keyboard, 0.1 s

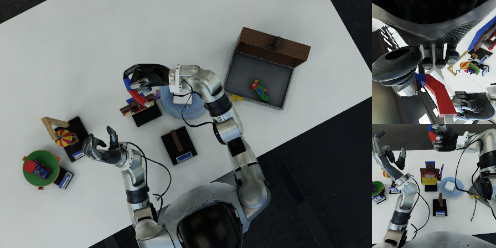R -139 993 165, -68 -58 -45, 73 -57 -37, 15, tips -4 -75 134, -5 -104 131, 5 -76 88, 19 -80 86, 30 -85 75. L -209 998 46, 4 -59 81, -67 -61 -41, 41, tips -5 69 137, -6 124 135, 7 79 84, 22 81 85, 36 82 77. Camera 1339, 0 100 7, 100 0 0

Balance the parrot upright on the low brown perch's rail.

R> a15 r1 s6 k3 e1 j1 x15 L> x2
